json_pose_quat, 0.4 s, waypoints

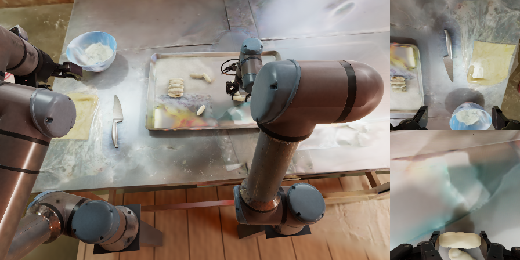R 520 -227 26, 0 0 -100, 22 98 0, 58. L 373 371 405, 46 2 -89, 1 100 3, 87. Camera -108 19 927, 47 -3 -88, -8 -100 -1
{"right": {"position": [0.520, -0.227, 0.026], "rotation": [0.002, 0.110, 0.994, 0.000], "gripper": 0.058}, "left": {"position": [0.373, 0.371, 0.405], "rotation": [0.234, 0.010, 0.972, 0.013], "gripper": 0.087}}

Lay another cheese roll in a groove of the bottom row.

{"right": {"position": [0.561, -0.153, 0.083], "rotation": [0.003, 0.093, 0.996, 0.000], "gripper": 0.018}}
